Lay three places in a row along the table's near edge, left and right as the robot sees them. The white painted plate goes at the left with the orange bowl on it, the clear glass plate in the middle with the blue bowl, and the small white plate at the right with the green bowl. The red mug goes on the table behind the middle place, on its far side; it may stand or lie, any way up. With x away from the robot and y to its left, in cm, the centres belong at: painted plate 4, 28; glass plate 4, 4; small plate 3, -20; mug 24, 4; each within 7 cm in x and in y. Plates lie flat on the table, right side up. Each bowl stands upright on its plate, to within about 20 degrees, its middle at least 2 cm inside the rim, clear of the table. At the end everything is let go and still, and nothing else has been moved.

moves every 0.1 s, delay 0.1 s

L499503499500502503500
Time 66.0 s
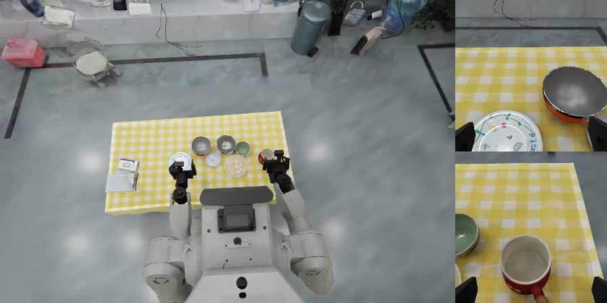C569 R568799355497560580600500503089e600789209 L447800351496536593600498505089e459791193

R502499500 L498504498500503506500
L497510496500507512492
L495514494500510517492
L493521491499513522487
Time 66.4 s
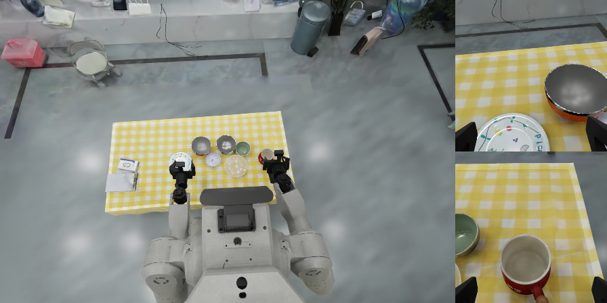C569 R568799355497560580600500503089e600789209 L447802351498535594600508499083e453790192

L491524490499514525491
L492523491499514525486
L494516493499510517491
L495516493499510517500
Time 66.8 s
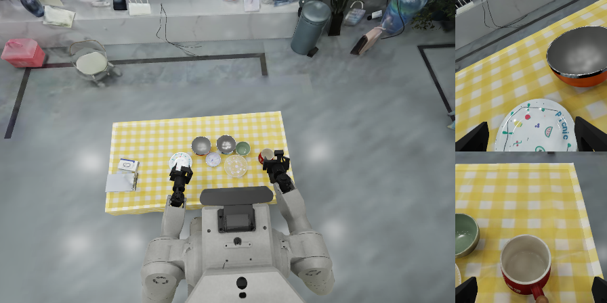C569 R568799355497560580600500503089e600789209 L444810348502537593591538483065e433786189

L495519492500513522491
L494523490500516526491
L489526490499515527486
L489525491499515527491
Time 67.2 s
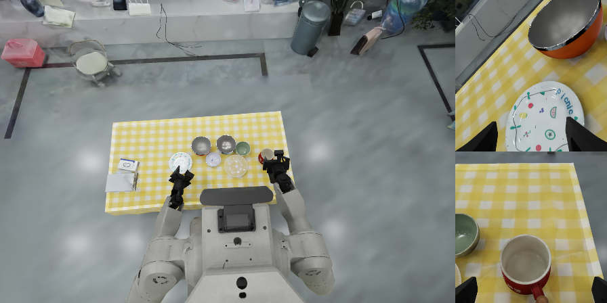C569 R568799355497560580600500503089e600789209 L441820345507540591567566466049e416780190

L492523491499515526486
L492522492500515525491
L490519493500514523489
L491517494500512521493
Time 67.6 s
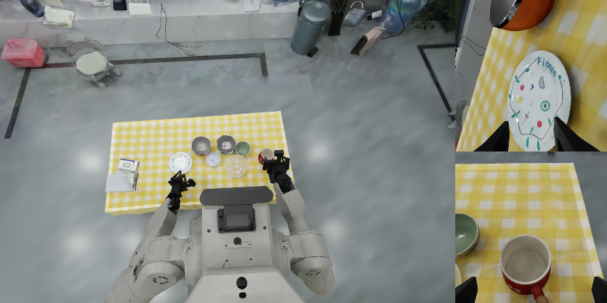C569 R568799355497560580600500503089e600789209 L439830340511546588532582453032e401773194

L493512497500510517492
L495509498500508514500
L496506499500505510500
L497504499500504507500
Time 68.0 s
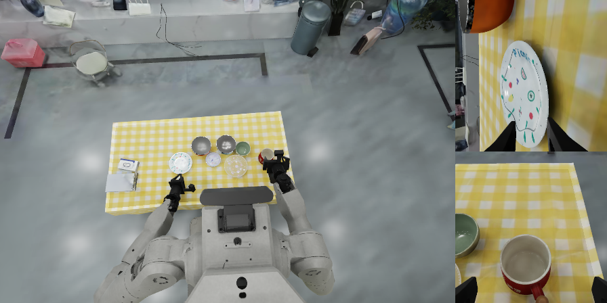C569 R568799355497560580600500503089e600789209 L438834339511549587510586450025e393769197

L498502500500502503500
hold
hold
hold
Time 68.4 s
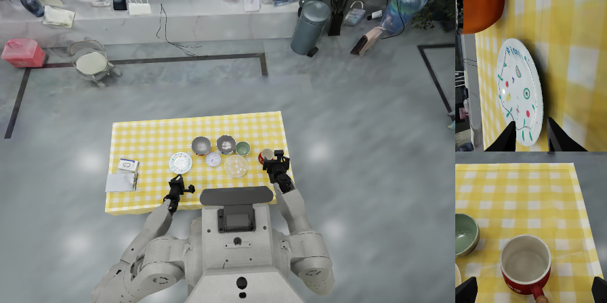C569 R568799355497560580600500503089e600789209 L437835339511549586507586450025e392769199

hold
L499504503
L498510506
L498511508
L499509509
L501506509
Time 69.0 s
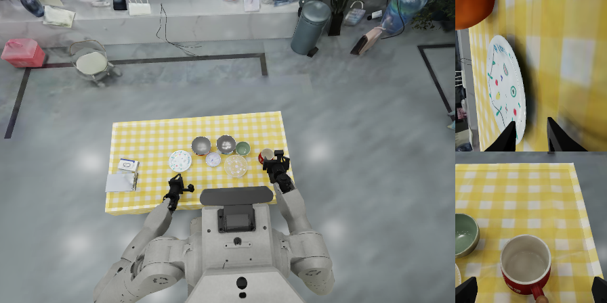C569 R568799355497560580600500503089e600789209 L435839341511550586506586449025e392770200

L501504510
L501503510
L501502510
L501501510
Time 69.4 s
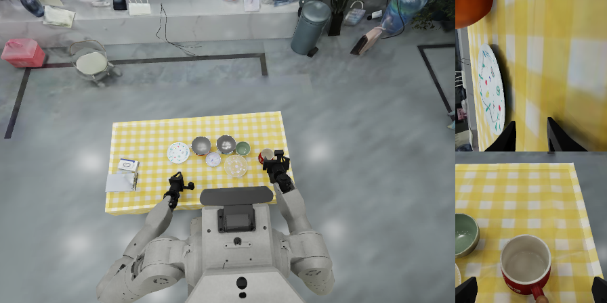C569 R568799355497560580600500503089e600789209 L435840345511549586506586450025e394772203

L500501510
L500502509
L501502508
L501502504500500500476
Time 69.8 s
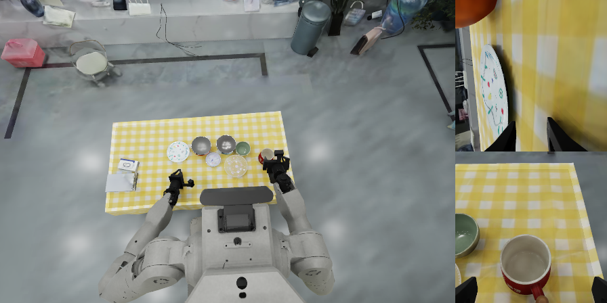C569 R568799355497560580600500503089e600789209 L435840349511549587506587450024e394774206

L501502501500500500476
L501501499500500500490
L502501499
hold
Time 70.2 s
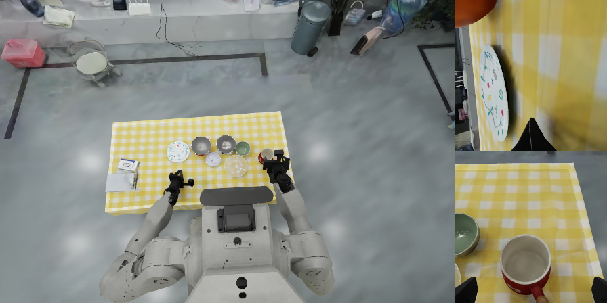C569 R568799355497560580600500503089e600789209 L435841349511549587506587450000e395774207

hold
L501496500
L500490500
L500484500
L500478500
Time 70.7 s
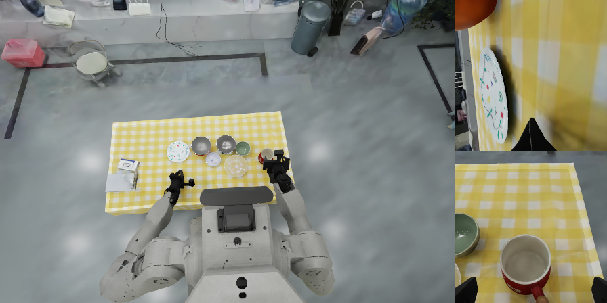C569 R568799355497560580600500503089e600789209 L436838349512549586506586450000e394774206

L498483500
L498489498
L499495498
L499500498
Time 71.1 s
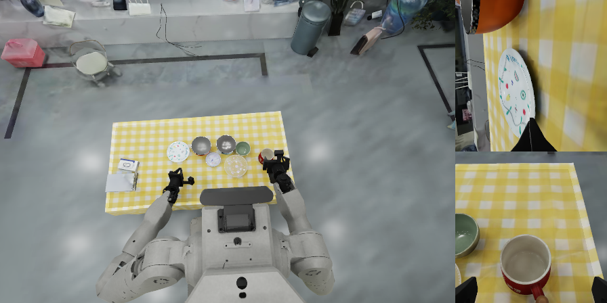C569 R568799355497560580600500503089e600789209 L436833350512548587506587451000e392772206

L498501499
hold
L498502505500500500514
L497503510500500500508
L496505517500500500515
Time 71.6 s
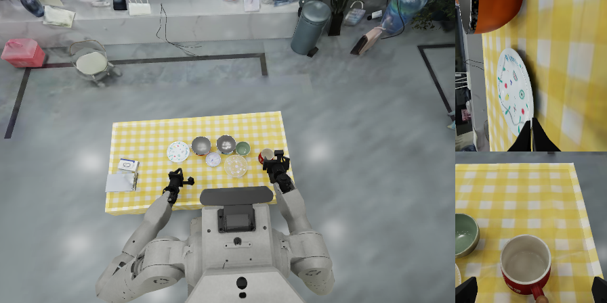C569 R568799355497560580600500503089e600789209 L435834350511549586506586450008e392773207

L495503524500500500509
L497502521500500500511
L499501515501500500507
L500501507
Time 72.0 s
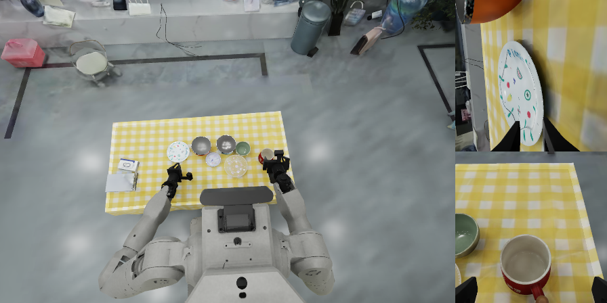C569 R568799355497560580600500503089e600789209 L433834358511549587506587451020e393775212

L501501502
hold
hold
L499506502
L497512504
